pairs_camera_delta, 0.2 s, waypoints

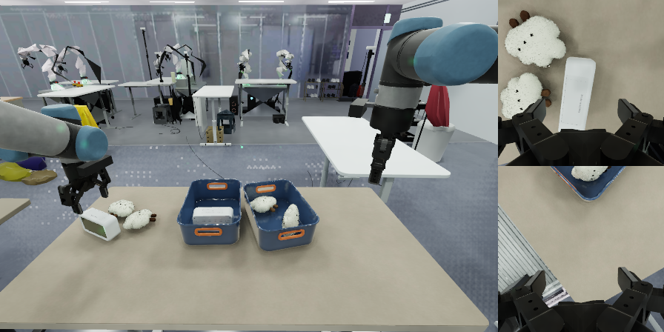R 296 15 538, 0 90 44, 52 -37 76, 85. L -492 118 727, 0 90 44, -29 42 -86, 85. Camera 558, 0 -90 -44

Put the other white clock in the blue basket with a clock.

R: position x=+0 y=+0 z=+0 rotation rx=+0.1 ry=-0.1 rz=+0.0 grip=-1 | L: position x=-11 y=+14 z=+22 rotation rx=+0.1 ry=+5.5 rz=+2.7
